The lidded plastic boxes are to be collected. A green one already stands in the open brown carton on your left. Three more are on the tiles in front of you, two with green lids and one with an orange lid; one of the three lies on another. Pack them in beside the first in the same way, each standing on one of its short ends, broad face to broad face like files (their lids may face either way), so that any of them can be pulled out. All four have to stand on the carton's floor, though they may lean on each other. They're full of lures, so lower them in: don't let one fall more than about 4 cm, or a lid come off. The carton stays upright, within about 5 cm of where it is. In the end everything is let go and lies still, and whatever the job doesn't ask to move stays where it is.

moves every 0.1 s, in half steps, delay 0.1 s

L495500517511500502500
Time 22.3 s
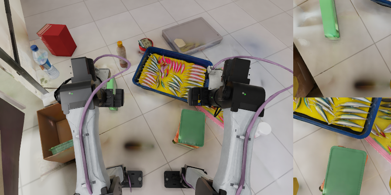C563 R558642320498589545600503499094 L463642321504590544600497497095

L491502535524498503500
L486520546539496505500
L483528549551494506500
L482540548557492505500
L477540549558490504500
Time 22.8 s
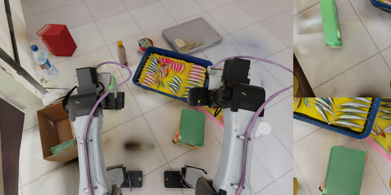C563 R558642320498589545600503499094 L462653324501583555600500499095

L480526549554492503500
L479524551554494503500
L480526549555494504500
L483522543551494503500
L484524542551494503500
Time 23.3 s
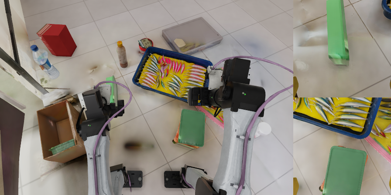C563 R558642320498589545600503499094 L459670327497570572600501504095

L482520548554494503500
L483508541548494503500
L484510539546496503500
L485504541546496503500
L486506533538496502500
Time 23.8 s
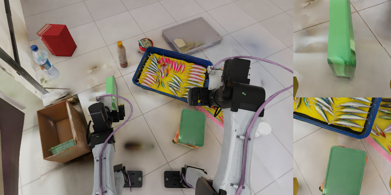C563 R558642320498589545600503499094 L457682331493555583600501508095

L491510525527498500500
L491498522524498500500
L493498517518500500500
L495506512514500499500
L496504510511500499500
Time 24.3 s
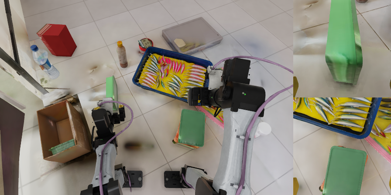C563 R558642320498589545600503499094 L456690332492550586600500509095

L498502509508500500500
L498500506507500498500
L499500504
L499506501503500497500
L499510501
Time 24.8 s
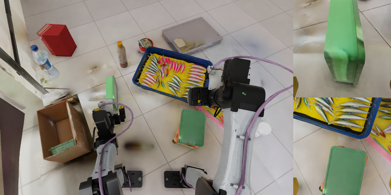C563 R558642320498589545600503499094 L456693332492549587600500510095

L499504501
hold
L497494503
L498492506
L499492504
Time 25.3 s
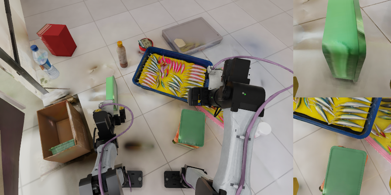C563 R558642320498589545600503499094 L456694332491550586600500510095

L499494504
L499494504
L499492504
L499494501
L500494503
L500494503
L499494504
L499494501
L499494501
L500494503
L499492504
L499492504
L499492504
L499492504
L499492504
L499492504
L500494503
hold
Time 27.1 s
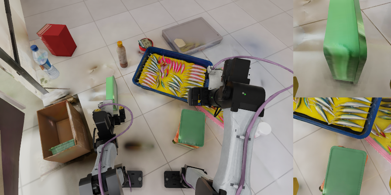C563 R558642320498589545600503499094 L456693332492549587600499510095

hold
hold
L498486511511500502500
L496476523523500504500
L493484529530502505491
L493494532533502505491
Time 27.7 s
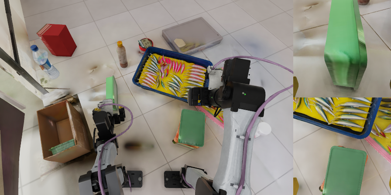C563 R558642320498589545600503499094 L455693334492543590600499510091

L493504532533502505489
L494500537534500507494
L494500537529500504493
L495502539523500504500
L498492533519500503500
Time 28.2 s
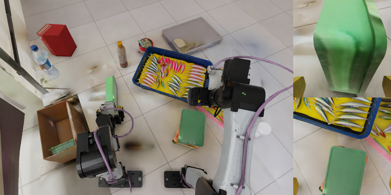C563 R558642320498589545600503499094 L455704338492538592600498510077

L499484531516502503500
L497474527514500505460
L498478520510500504460
L501488511506500502464
L502492510504500501480
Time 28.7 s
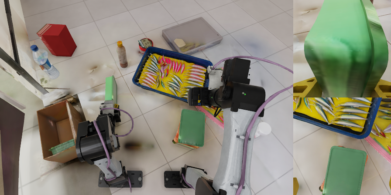C563 R558642320498589545600503499094 L454703341492533594600498510042

L502492510504500501480
L502492510504500501480
R501504499498510506500 L502490507501500501490
R504508496498520511500 L502488507500500500490
R511520491493536520488 L500474506497500500490
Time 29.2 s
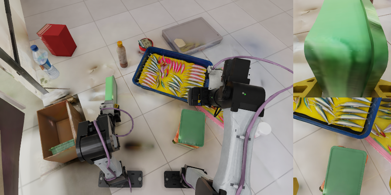C563 R558642320498589545600504497094 L454703341492533594600498510042

R515530486490548526488 L502462504493500499490
R519536482488558532483 L499434504493498496490
R517540481487564536489 L498418506493494493490
R517540478488568538484 L494408500491484484490
R516540476488570538489 L491410495486476474490
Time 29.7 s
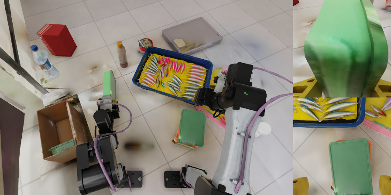C563 R563650316498593537591518462068 L454687342491531595599496511042

R513538477488570538484 L489412488479464460490
R511534475489570536489 L486412482477456450490
R510534474489570536484 L486408474474448442490
R508534473488572535489 L482406466474444436490
R507532471488572535484 L473404449474442434490
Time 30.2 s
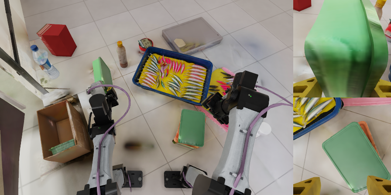C563 R567658312494595530560527425042 L453662344481539590590470532042

R505530470488572532489 L465402437473442431490
R504532469488572532484 L453414418473442431490
R502530467486572531489 L439424403473442428490
R501528466486572531484 L426458391472442427490
R501528466486572531489 L425482385469446424490
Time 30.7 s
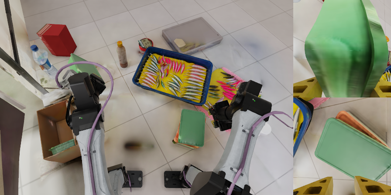C563 R570666307489596524516526405017 L441637334470555578554442562042

R497526468486564528483 L428504379470448422490
R495524469487556523489 L434510379474450421490
R493514475491540519500 L438516380479452425490
R492508479494528513500 L440520384481456425490
R489502485498516509500 L443522393486462434490
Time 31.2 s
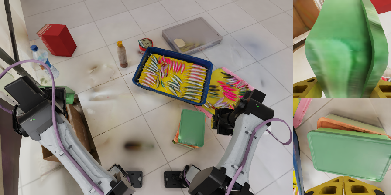C563 R572671303485596522482519403000 L417636311471577557496440580042

R488498489498508506500 L446524401490468443490
R488498489499504504500 L470524422493480459490
R490496491 L487516443497490473490
R490496491 L511506470499502483490
R490496491 L519494488501506490490
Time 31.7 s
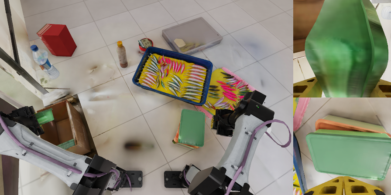C563 R572671303485596522479518404000 L404641296480585548464448578042

R490496491 L521490497501508496490
R490496491 L521492497501506496490
R490496491 L520494496500506497490
R490496491 L520494496500506497490
R490498491 L518494495500506497490
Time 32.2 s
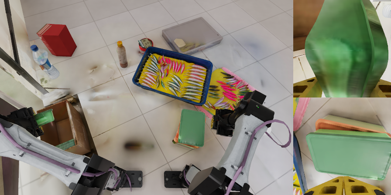C563 R571671303485596522479519404000 L404641296481585549465448578042

R491498489 L518494495500506497490
R492502491 L518494495500506497490
R494502492 L518494495500506497490
R495502493 L518494495
R495502493 L518494495
R495502493 L518494495
R495502493 L518494495
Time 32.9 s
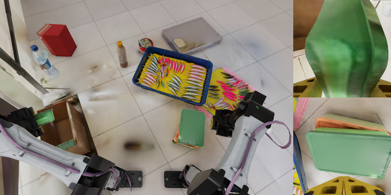C563 R571670302484596523479519404000 L405641296481585549465448578042

R495502493 L515494495
R495502493 L511494497
R497502495 L505496497
R498500496 L504496498
L504496498
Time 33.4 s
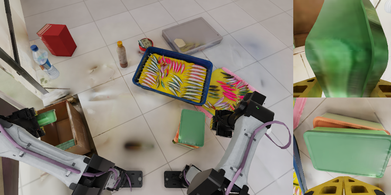C563 R570670302484596522478518404000 L406641296484586549466449579042

L503496500
L503496500
L501496499
L503496500
L503494500
L503494500
L503504500494498498490
L501514501487498494490
L496530510482500490490
L491544519479502487490
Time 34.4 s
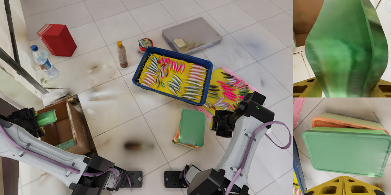C563 R570670301483596521478517404000 L406641296485587547466451580042

L488554516482502484490
L488552508486502485490
L487548502492502485490
L492550500493506483490
L484562499495508479490
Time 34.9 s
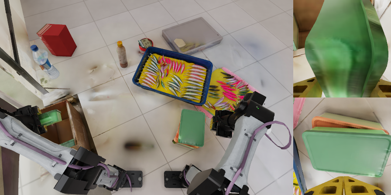C563 R570670301483596521478517404000 L404649300494591542465459584042

L479574497496510475490
L478588489490508469490
L481602483482506466490
L491596486481504467490
L509614490469502459490
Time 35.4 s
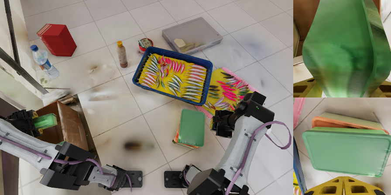C563 R570670301483596521478517404000 L395657298499591541467461586042

L529620488461498454490
L500500500500500500490
L500500500500500500490
L498502496
L498504496
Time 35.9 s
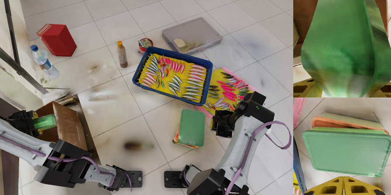C563 R570670301483596521478517404000 L395658299502591541467461586042

L498504496
L500504497
L501504499
L506504500500498497490
L507502501
L511502502504500496490
L513502504502500494490
L516502503502500494490
L516502503502498494490
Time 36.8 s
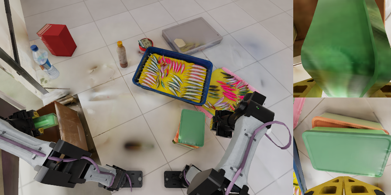C563 R570670301483596521478517404000 L396657300504590544467460585042

L516502503502498494490
L517500502502498494490
L519500503502498494490
L519498503502498494490
L519498503502498494490
